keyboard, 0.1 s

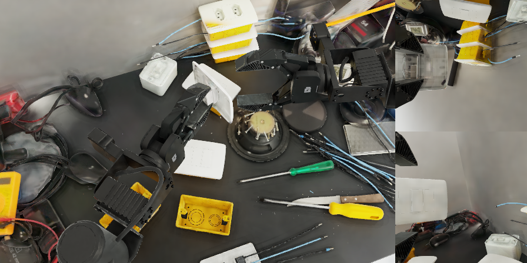R 64 660 383, -99 11 -3, 11 98 -19, 96. L 11 660 361, 53 9 84, -11 -98 18, 42. Camera 865, 0 92 40, 100 0 0

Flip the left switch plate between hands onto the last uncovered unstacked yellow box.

R> a4 f1 w1 x1 L> x18
